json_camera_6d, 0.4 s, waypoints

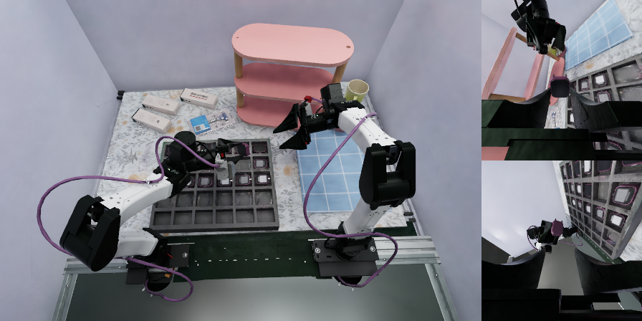R 124 -73 864, -92 16 35, 36 69 63, 63. L -2 -33 867, 95 -17 25, 8 94 32, 40. Camera 938, -3 -51 -86
{"right": {"position": [0.124, -0.073, 0.864], "rotation": [0.138, -0.704, 0.696, 0.361, 0.691, 0.626], "gripper": 0.063}, "left": {"position": [-0.002, -0.033, 0.867], "rotation": [0.287, 0.281, -0.916, 0.084, 0.945, 0.316], "gripper": 0.040}}

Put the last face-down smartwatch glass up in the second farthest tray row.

{"right": {"position": [0.216, -0.062, 0.865], "rotation": [0.206, -0.891, 0.405, 0.694, 0.425, 0.581], "gripper": 0.064}, "left": {"position": [-0.007, -0.031, 0.927], "rotation": [0.652, -0.061, -0.756, -0.020, 0.995, -0.098], "gripper": 0.029}}
